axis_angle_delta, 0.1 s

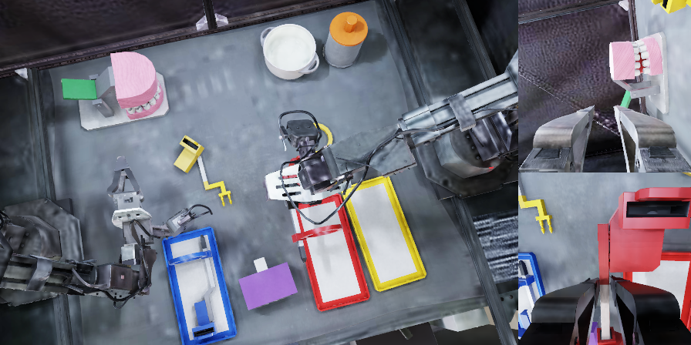R -31 -70 102, 0 25 -97, -6 -97 -25, 9. L 95 221 147, 99 -9 -5, -3 19 -98, 21. Camera -159 20 887, 24 -5 -97, -23 -97 -1

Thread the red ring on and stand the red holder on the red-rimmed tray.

right position: -3.2 -1.4 -1.3; rotation: -0.96 -0.22 0.17 3.5; gripper: 0.0
left gripper: 2.1
